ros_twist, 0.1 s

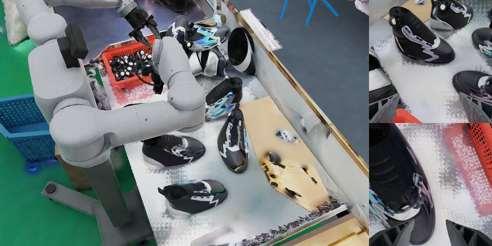R 308 168 160, -11 29 -95, 42 88 22, 29. L 364 337 243, 42 -61 -67, -83 -56 0, 57. Camera 67 -703 1146, 23 54 -81, 92 -38 0

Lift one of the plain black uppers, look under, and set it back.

right_twist: {linear: {x: 0.542, y: -0.321, z: 0.002}, angular: {x: 0.02, y: -0.07, z: -2.42}}
right_gripper: {position: 0.030}
left_twist: {linear: {x: 0.000, y: 0.000, z: 0.000}, angular: {x: 0.00, y: 0.00, z: 0.00}}
left_gripper: {position: 0.058}
